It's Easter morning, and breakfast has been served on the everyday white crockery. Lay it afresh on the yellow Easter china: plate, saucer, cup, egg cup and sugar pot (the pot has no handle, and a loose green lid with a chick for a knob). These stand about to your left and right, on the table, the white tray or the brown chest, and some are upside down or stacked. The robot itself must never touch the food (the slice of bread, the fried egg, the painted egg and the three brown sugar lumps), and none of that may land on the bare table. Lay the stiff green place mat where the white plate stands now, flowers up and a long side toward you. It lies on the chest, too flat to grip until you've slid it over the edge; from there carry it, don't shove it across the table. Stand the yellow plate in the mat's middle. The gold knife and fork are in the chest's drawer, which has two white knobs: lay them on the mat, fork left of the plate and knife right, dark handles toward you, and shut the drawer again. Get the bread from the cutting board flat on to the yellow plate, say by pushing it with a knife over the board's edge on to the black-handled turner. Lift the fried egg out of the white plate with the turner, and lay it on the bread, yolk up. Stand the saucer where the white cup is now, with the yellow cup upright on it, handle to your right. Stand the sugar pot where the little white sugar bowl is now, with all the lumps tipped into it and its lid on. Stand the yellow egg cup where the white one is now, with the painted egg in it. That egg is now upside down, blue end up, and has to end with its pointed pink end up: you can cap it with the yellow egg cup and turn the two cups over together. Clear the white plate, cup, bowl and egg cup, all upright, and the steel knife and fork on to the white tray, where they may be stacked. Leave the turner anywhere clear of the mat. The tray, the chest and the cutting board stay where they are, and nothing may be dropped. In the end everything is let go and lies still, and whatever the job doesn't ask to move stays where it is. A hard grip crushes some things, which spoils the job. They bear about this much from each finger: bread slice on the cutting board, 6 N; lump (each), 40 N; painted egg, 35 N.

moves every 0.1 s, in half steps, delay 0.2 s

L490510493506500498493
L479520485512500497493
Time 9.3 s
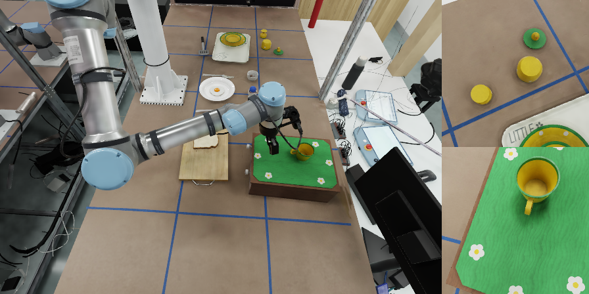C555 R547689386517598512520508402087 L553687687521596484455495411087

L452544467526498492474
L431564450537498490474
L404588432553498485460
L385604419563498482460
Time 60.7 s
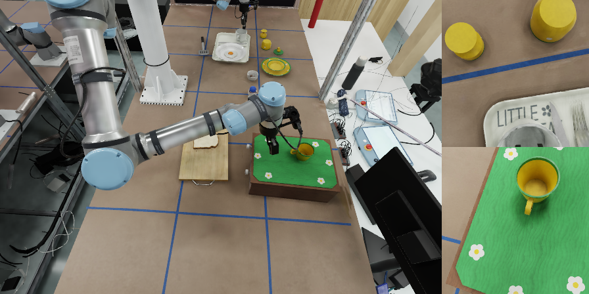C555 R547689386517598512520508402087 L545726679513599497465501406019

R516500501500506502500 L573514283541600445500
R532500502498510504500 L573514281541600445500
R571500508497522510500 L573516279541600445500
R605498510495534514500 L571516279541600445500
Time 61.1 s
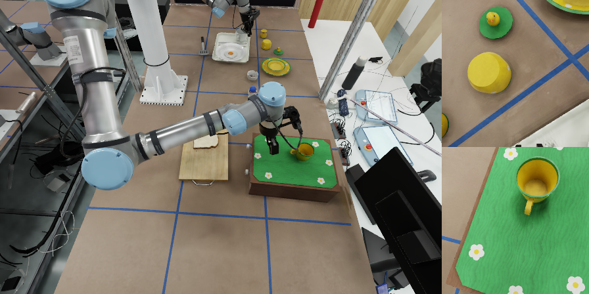C555 R548689386516598511519508402087 L554728655535594504434527430019

R643498513491546521500 L571518279541600445500
R671496516491556525500 L571520279543600445500
R677496517489558525500 L566518292539594448500
R675494518489558525500 L560518304537588450500
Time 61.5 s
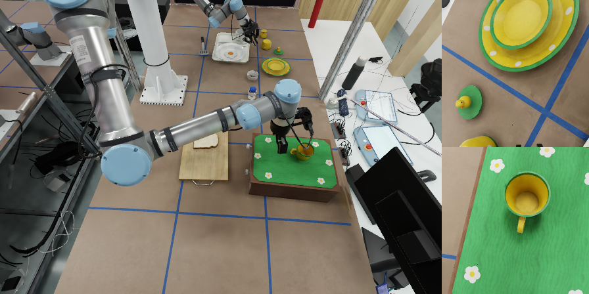C555 R564690387510599506500506400087 L564730625558581498421556474019

R643494515491548521500 L549514343530570460500
R615494513493538516500 L537512376524556468500
R575494510497526510500 L523508418515536479500
R546494505498516506500 L513504449509522487500
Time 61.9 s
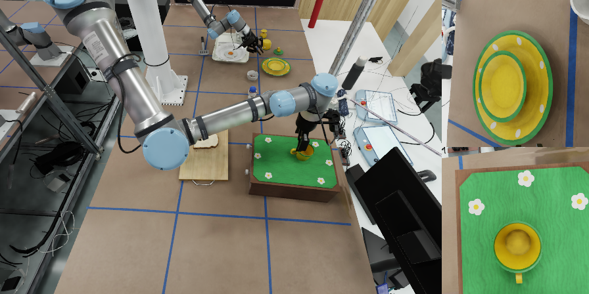C555 R580690389502600502481502402087 L570732607569572489428570504019

R524494503498508502500 L506502472506512494500
R512496501 L501502486502506496500
R506496500 L500502492
R504496500 L498502496
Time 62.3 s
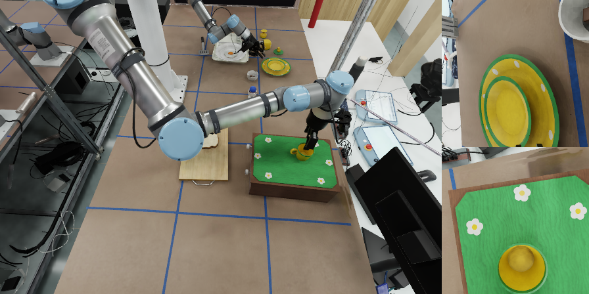C555 R586690390499600501475500403087 L572732601571568485433573513019

R504496500 L498502496
hold
hold
hold
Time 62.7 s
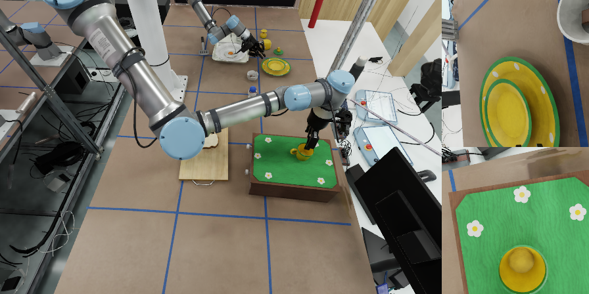C555 R586689390499600500474500403087 L572732600572568484434573514019

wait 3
R504516498 L508508494
R510530495 L515518487
R518556495 L529534478
R522578495 L540546472
R520586499 L546550471
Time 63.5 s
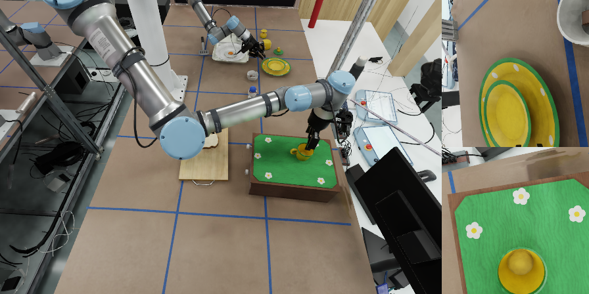C555 R587692388500600500474500403087 L573734599572568485433573514019

R516586499 L549550475
R508576502 L545542481
R504566502 L541538488
R502548504 L532526492
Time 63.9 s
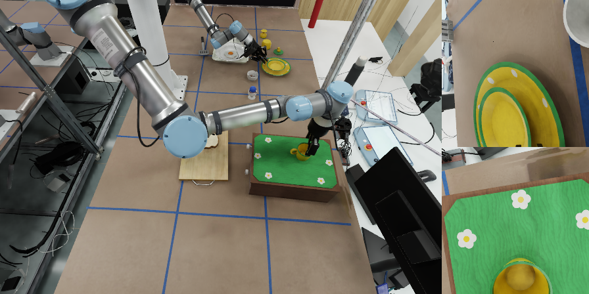C555 R589701388500600500474500403087 L578740596572568484433573514019

R500532504 L522516497
R498520504500500500460 L512508499500500502480
R498512504500500500460 L508502500500500502480
R498508502500500500460 L504500500500500500480
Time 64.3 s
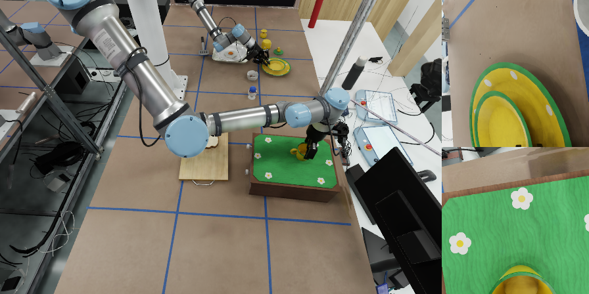C555 R590706388500600500474500403087 L581743595571568484433573514019

R498506502
R498506500500500500460 L502498502502500500494
R496504500500500500460 L500500502502500500495
R496504500500500500460 L498500502502500500495
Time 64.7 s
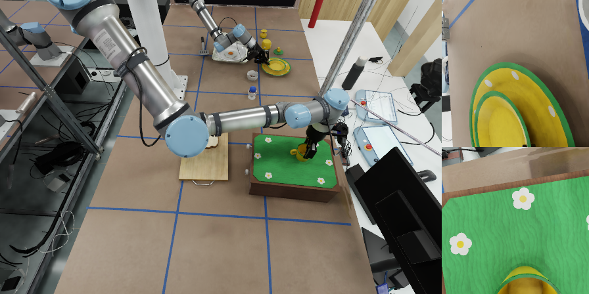C555 R590706388500600500474500403074 L582743595571568484433573514005

R496504500500500500460
R496504500
R496504500
R496504500
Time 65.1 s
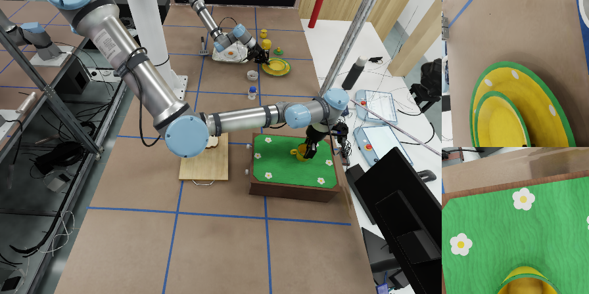C555 R590706388501600500474500403074 L582743595571568485433573514005

R496504500
R496504500
R496504500
R496504500
R496504500
R496488500 L500484498
R496470500 L500468498498500498495
R485454513500488502490 L502444500497500490495
R475440526500476502490 L504424500495500482495
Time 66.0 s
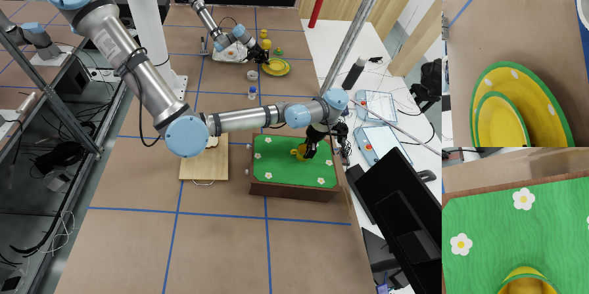C555 R590706389500600500474500403074 L581742595571568485433573514004

R464450540500462500490 L497402482495504476496
R453466551500452500490 L488386461494508472496
R447482559500444500490 L463388410495516478496
R442494568500440500490 L444392371495522484496
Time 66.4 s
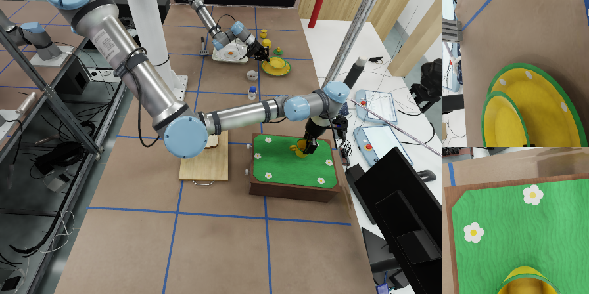C555 R587699392500600500485500401074 L581733594576563483438578514004

R442500570500438500490 L428414334498528492496
R440504570500436500490 L417436311498532496496
R440504570500436500490 L410456295498536498496
R440506570500436500490 L405472289498538498496
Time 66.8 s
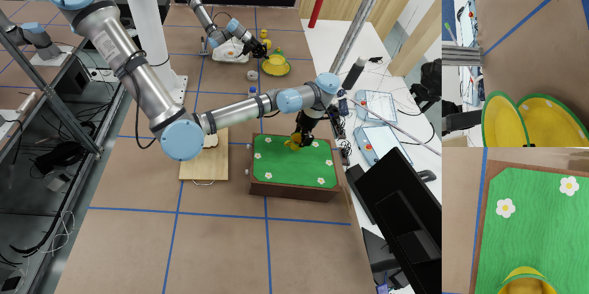C555 R581698400500600500510500401074 L574722578577558475445581518004

R440506570500436500490 L403482285500538498496
R440506572500438500490 L401488282498538498496
R440506572500438500490 L401494284500538500496
R440506572500438500490 L401496282500538500496
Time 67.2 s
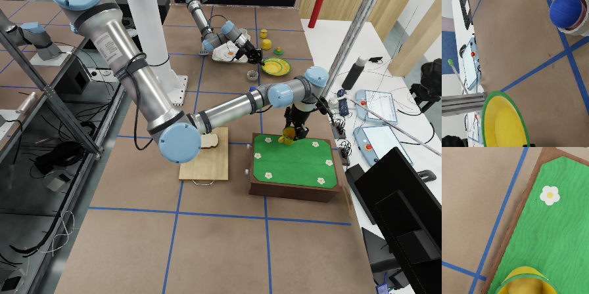C555 R574699409500600500536500407074 L563719553573558463449582526003

R440506570500436500490 L401496282500538500496
R440506570500436500490 L401496282500538500496
R440506570500436500490 L401502282500538500496
R440506570500436500490 L401508284498538500496
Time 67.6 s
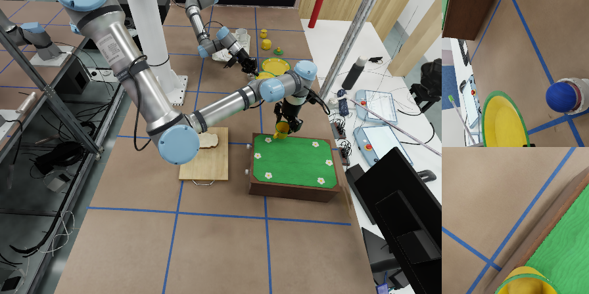C555 R567700418500600500559500419074 L550719527566558452453581534003

R440506572500438500490 L412546309498534500496
R440506572500438500490 L424582334498532498496
R446504563500444500490 L447606383500524498496
R451504555500450500490 L465618424500516498496
